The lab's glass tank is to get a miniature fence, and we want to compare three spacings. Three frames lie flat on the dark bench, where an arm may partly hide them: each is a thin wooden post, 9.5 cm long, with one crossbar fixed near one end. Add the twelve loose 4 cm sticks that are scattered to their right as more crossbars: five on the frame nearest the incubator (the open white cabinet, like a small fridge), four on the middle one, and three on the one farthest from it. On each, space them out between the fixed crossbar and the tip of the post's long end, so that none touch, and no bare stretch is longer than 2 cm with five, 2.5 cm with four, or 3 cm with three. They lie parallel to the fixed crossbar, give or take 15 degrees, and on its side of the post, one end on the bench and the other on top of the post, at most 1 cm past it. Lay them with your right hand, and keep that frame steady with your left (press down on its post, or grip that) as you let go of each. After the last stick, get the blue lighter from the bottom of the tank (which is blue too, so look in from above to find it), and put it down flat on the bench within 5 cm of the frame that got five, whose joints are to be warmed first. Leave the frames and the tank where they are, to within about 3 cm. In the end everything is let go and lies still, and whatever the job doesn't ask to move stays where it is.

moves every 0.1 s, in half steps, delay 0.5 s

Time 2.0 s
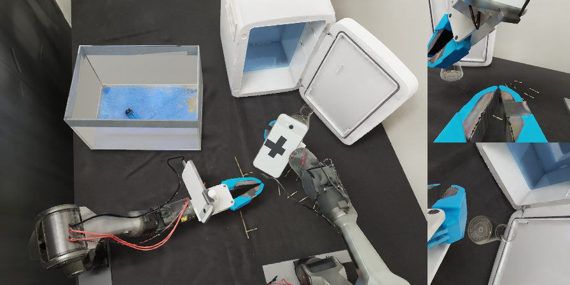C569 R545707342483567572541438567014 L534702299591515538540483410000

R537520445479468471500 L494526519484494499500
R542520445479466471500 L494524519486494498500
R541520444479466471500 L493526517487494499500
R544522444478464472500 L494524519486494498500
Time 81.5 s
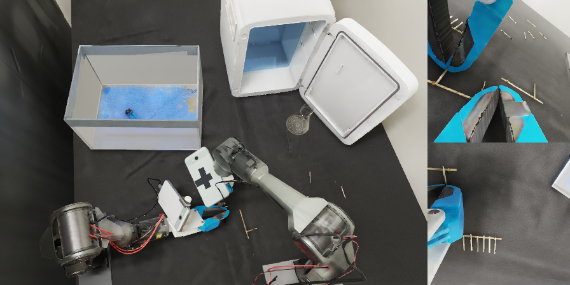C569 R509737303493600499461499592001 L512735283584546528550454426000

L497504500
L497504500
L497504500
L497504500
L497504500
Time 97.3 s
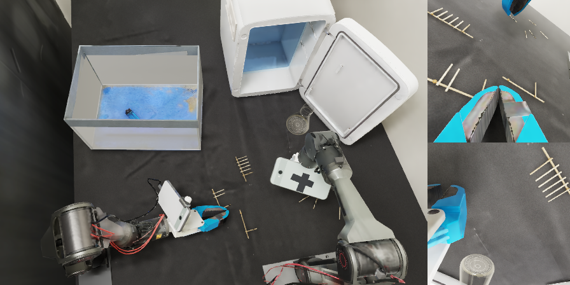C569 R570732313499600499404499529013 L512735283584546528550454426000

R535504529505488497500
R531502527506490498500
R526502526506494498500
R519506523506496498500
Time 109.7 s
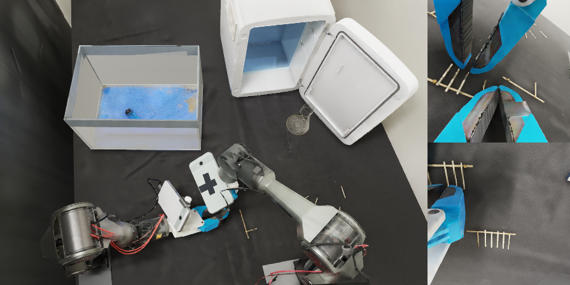C569 R514735299493600499465499594009 L512735283584546528550454426000

R587492502504462495500
R587494502504462495500
R584494501504462495500
R584496501504460495500
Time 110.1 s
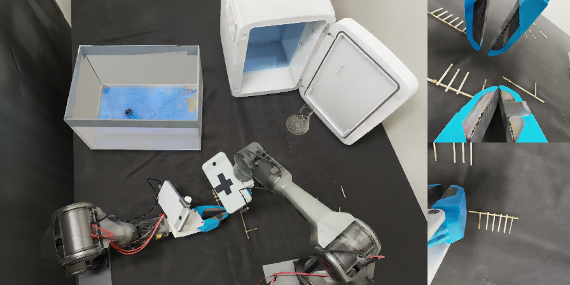C569 R525733300495600500451498587012 L512735283584546528550454426000

R584496501504460495500
R586498503504460495500
R586498503504462495500
R584498504504462495500
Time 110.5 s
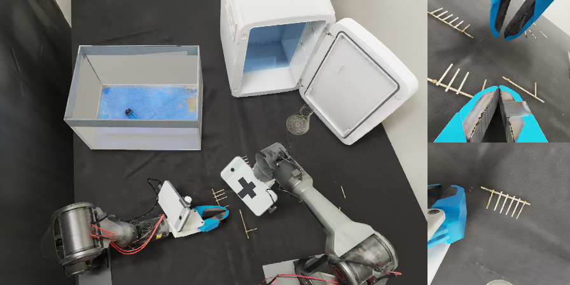C569 R539732301497600501435497576012 L512735283584546528550454426000

R582500505504462495500
R582500505504460495500
R582502505502460496500
R582502508502460496500
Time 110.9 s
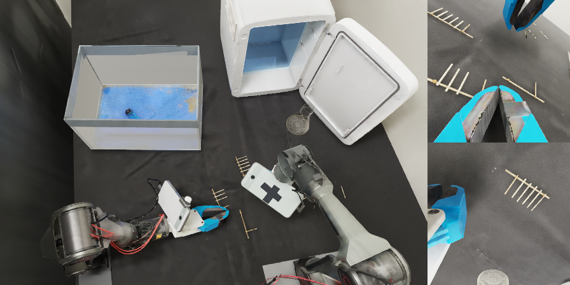C569 R555731302499600502419498558012 L512735283584546528550454426000

R581502511503460498500
R581502514503460498500
R581504514503460498500
R579504515503460498500
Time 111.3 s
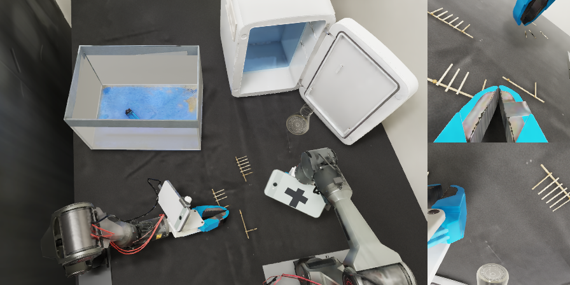C569 R567731302501600502410500543012 L512735283584546528550454426000

R582508515502460499500
R583508520502460499500
R581506524503462500500
R572504525504466499500
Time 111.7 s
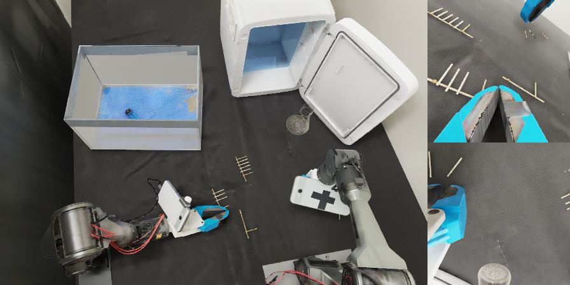C569 R582732302501600500402501521012 L512735283584546528550454426000

R559502524504472499500
R548502522504476499500
R539502521506482498500
R534502520507484500500
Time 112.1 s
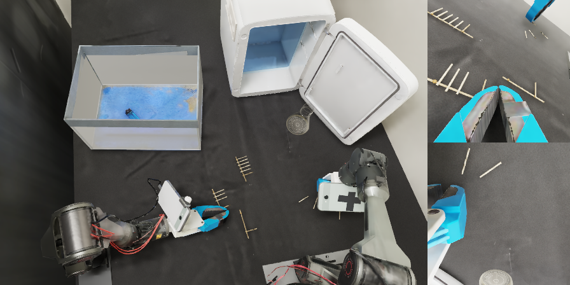C569 R595734302499600498400499501012 L512735283584546528550454426000

R528500519507488500500
R525498521504490499500
R518498522506494498500
R509504520507496500500
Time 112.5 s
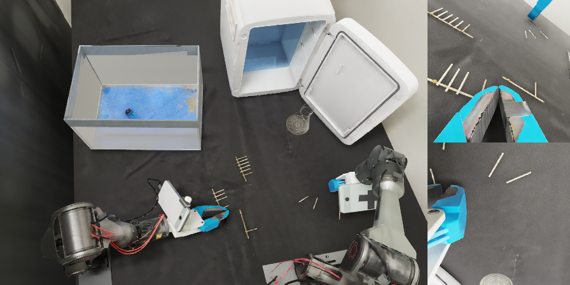C569 R602735303499600497401498489012 L512735283584546528550454426000

R506510518507498500500
R503516515
R499514513
R498510511
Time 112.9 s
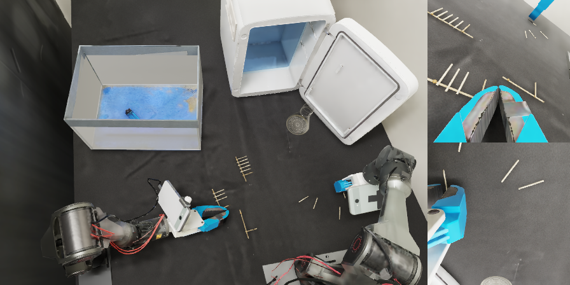C569 R605735303499600498401498484012 L512735283584546528550454426000

R498506511
R498504511
R498504511
R498504511
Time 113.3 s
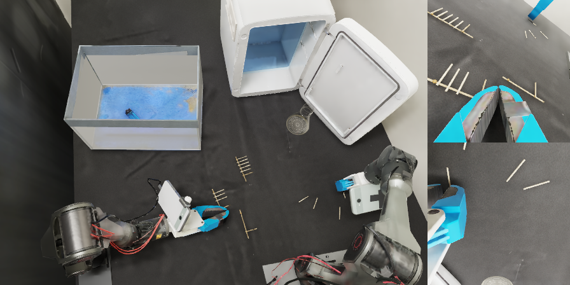C569 R606736304499600499401499483012 L512735283584546528550454426000

R499504508
R499502506
hold
hold
hold
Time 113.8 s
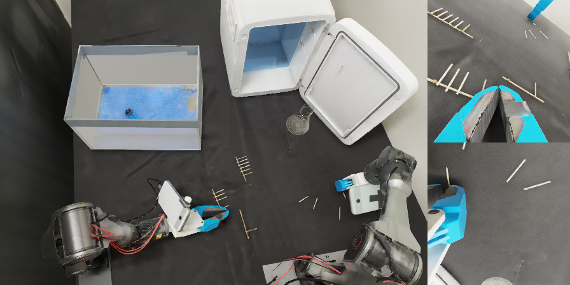C569 R606737305499600500401499483012 L512735283584546528550454426000

hold
R499506498
R499512498
R499516498
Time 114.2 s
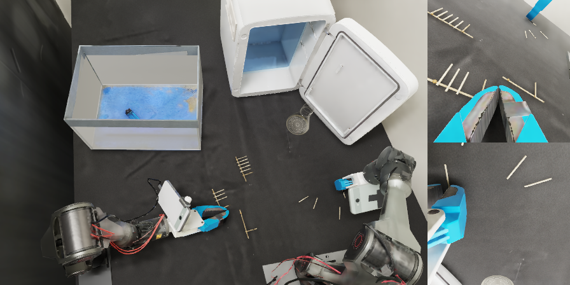C569 R606737305499600500401499483012 L512735283584546528550454426000

R497516500
R498510501
R498508501
R498508501
R498508501
R498508501
R498508501
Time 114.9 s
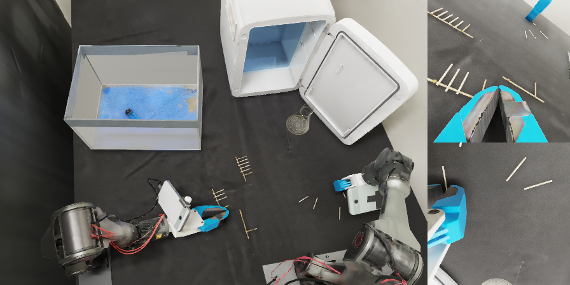C569 R606738305499600500401499483012 L512735283584546528550454426000

R498508501
R498508501
R498508501
R500508500
R498508501
R498508501
R498508501
R498508501500500500487
R498508501500500500487
R499506498
R499504498
R499504498
R499504498
R499492498
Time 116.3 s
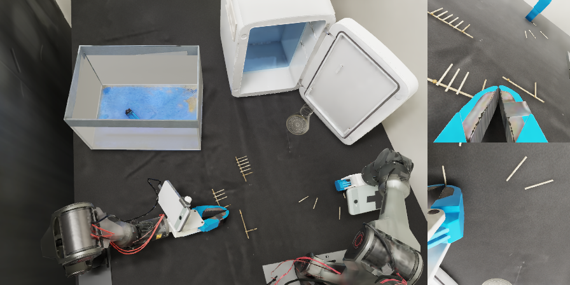C569 R606739305499600501401499483001 L512735283584546528550454426000

R499480498
R478478496497508500500
R457476494497516500500
R435474492499528498500
R422474484497534500500
R416478479496536498500
R416478479498536497500
R418478477498538497500
R421478478500538497500
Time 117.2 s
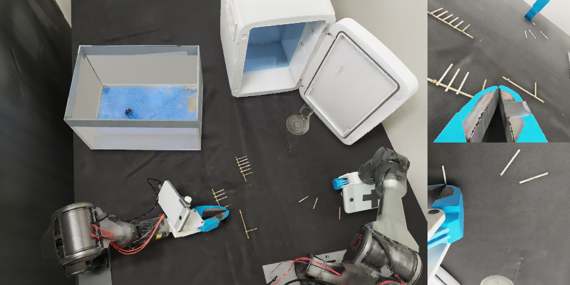C569 R601737306499600502401499490001 L512735283584546528550454426000

R423480478500538497500
R423480478500538497500
R423482478499538498500
R423482478499538498500
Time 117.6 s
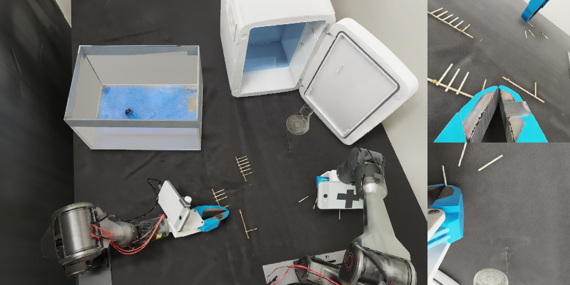C569 R585735304500600501401500511001 L512735283584546528550454426000

R423482478500538500500
R423482481500538500500
R421480485498538501500
R419480486500538503500
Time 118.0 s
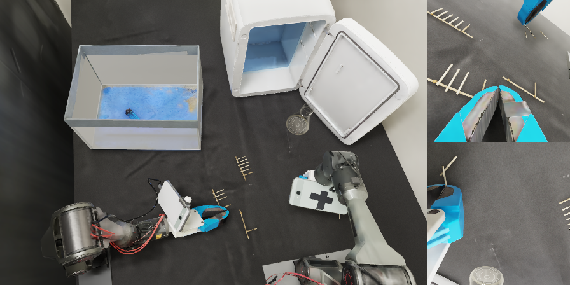C569 R573734303500600502404500528001 L512735283584546528550454426000

R419484486497538502500
R417486483495538503500
R417488483494538502500
R417488483494538502500
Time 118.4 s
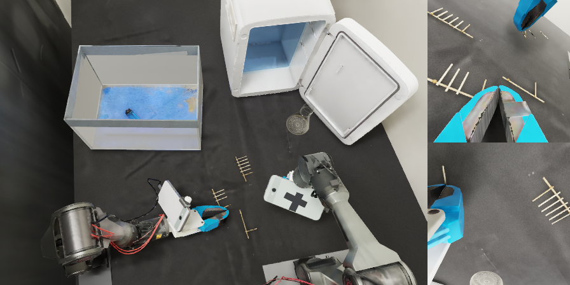C569 R558734300501600502413500549001 L512735283584546528550454426000

R417488483494538502500
R418488482494538502500
R418490482494538502500
R418492482494538502500
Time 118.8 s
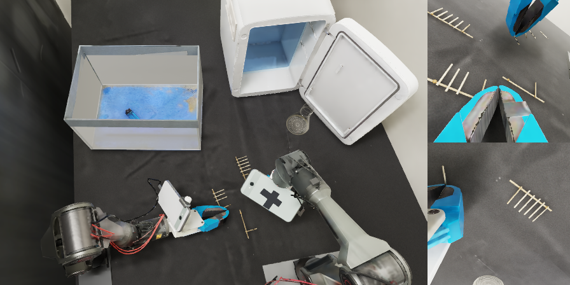C569 R546734299499600501422499563001 L512735283584546528550454426000

R421492482494536502500
R428492482496532501500
R444490486496526501500
R455490488497522500500
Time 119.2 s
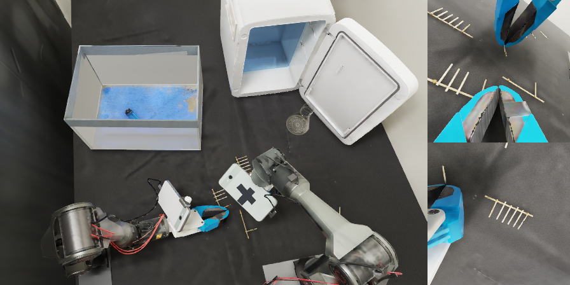C569 R530734297497600499439499579001 L512735283584546528550454426000

R461488491497518500500
R467488492498516501500
R471488491498512501500
R480488492498508501500
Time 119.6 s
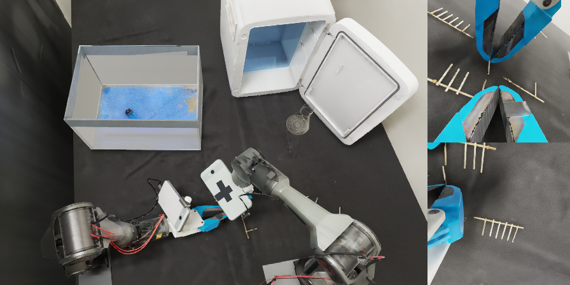C569 R520735295496600498451500587001 L512735283584546528550454426000

R487494495
R493498497
R494496499
R498498497
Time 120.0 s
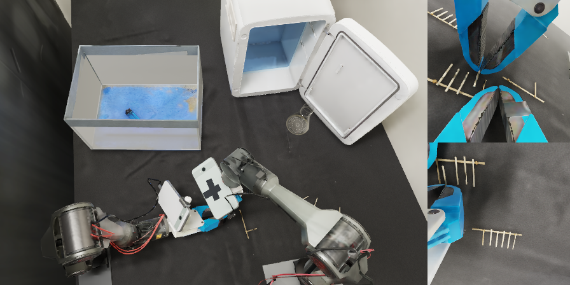C569 R515736294495600497460501591001 L512735283584546528550454426000

R499500496
R501502494
R500502493
R500498493
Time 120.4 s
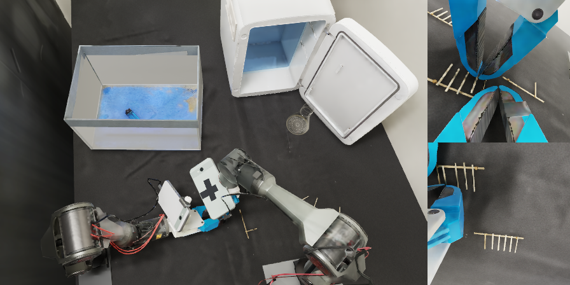C569 R513737294495600497461501592001 L512735283584546528550454426000

R500496493
R501492494
R501492494
R501492494
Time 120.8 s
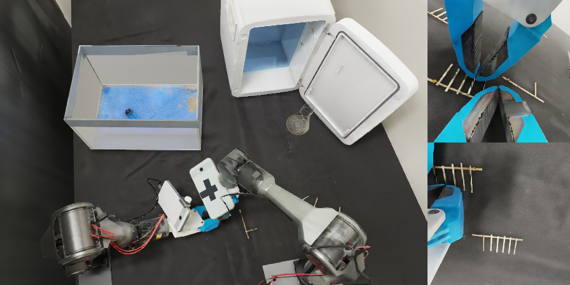C569 R513738294495600497461501592001 L512735283584546528550454426000

R501492494
R499492496
R499494498
R499494498
R500494500
R502494499
R502496499
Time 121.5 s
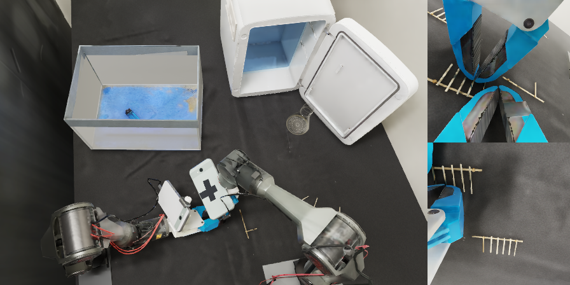C569 R513738294495600497461501592001 L512735283584546528550454426000

hold
hold
hold
hold
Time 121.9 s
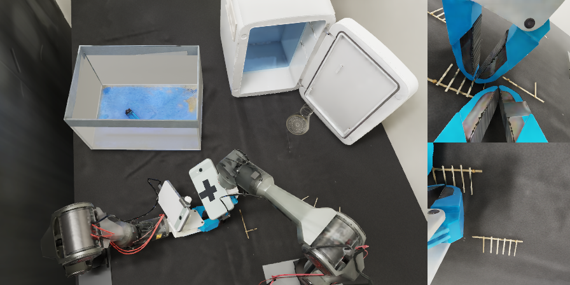C569 R513738294495600497461501592001 L512735283584546528550454426000

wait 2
R500500500499500498514
R500500500499500498508
hold
R502504499
R503504498
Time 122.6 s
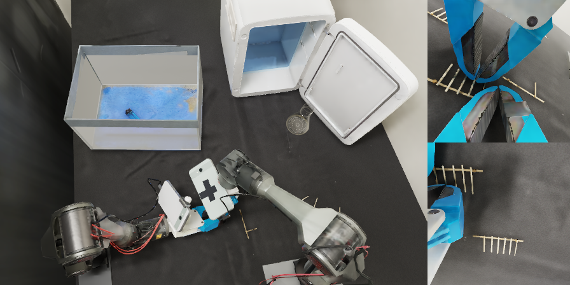C569 R513738294495600497461501592001 L512735283584546528550454426000

R502504499
R502504499
R501498502501500502500
R498490504
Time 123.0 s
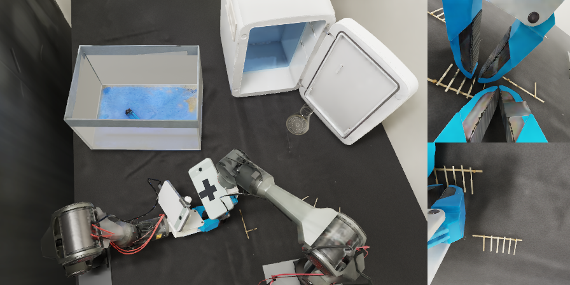C569 R512737294495600497461501592007 L512735283584546528550454426000

R510484507505504504500
R521476512506508505500
R540476511505506504506
R556482509506504501506
R571488506503498498500 L503494500
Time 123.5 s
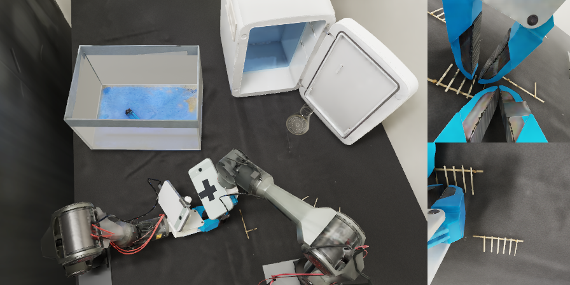C569 R512737294495600497461501592007 L512735283584546528550454426000

R581490504503494498500 L506490501500500497500
R587490505504492495500 L508486501501500494500
R591492504504492495500 L511480505501500492500
R591494504504492495500 L513474505503500490500
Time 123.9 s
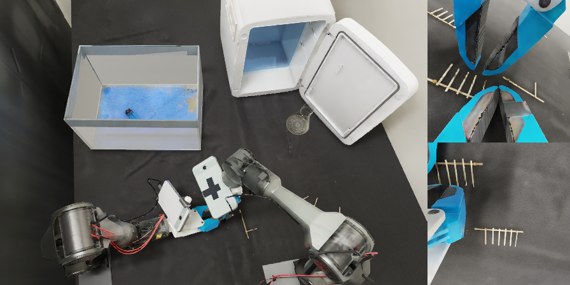C569 R516734295493600499465498594012 L512735283584546528550454426000

R591494504505492497500 L518468504504500488500
R591496504504490495500 L519458506504500485500
R591498504504490495500 L520450508506500484500
R590500502504490495500 L523436508506500481500
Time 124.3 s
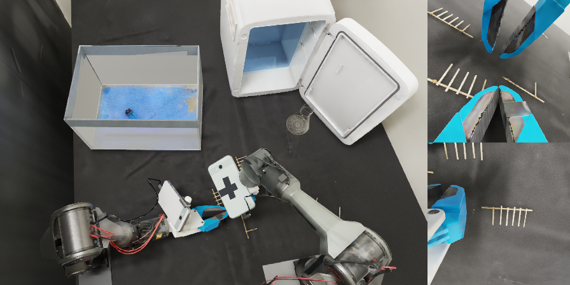C569 R528732296494600500463498593012 L512735283584546528550454426000

R592502501504490495500 L526424509507500478500
R590504502503490493500 L537420496508502477500
R590506502503490493500 L547418484509506479500
R590508502500492493500 L560420467511510480500
